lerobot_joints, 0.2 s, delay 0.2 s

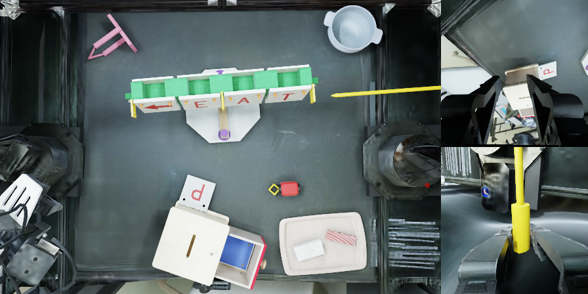R joints -127 -4 10 -6 117 -127, 158 -614 249, -52 23 -83, 85 7 -52, 17. L joints -33 -38 22 0 91 -1, -99 306 292, -14 -19 -97, 83 -55 -1, 31. Camera 4 -9 862, 4 1 -100, 0 -100 -1
{"right_j1.pos": -126.6, "right_j2.pos": -3.8, "right_j3.pos": 10.4, "right_j4.pos": -6.1, "right_j5.pos": 117.3, "right_j6.pos": -127.0, "right_grip.pos": 27, "left_j1.pos": -33.3, "left_j2.pos": -38.1, "left_j3.pos": 22.5, "left_j4.pos": 0.0, "left_j5.pos": 91.1, "left_j6.pos": -1.1, "left_grip.pos": 51}

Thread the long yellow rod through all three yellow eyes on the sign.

{"right_j1.pos": -126.2, "right_j2.pos": -4.8, "right_j3.pos": 10.5, "right_j4.pos": -5.7, "right_j5.pos": 117.5, "right_j6.pos": -126.4, "right_grip.pos": 0, "left_j1.pos": -33.3, "left_j2.pos": -38.1, "left_j3.pos": 22.5, "left_j4.pos": 0.0, "left_j5.pos": 91.1, "left_j6.pos": -1.1, "left_grip.pos": 52}
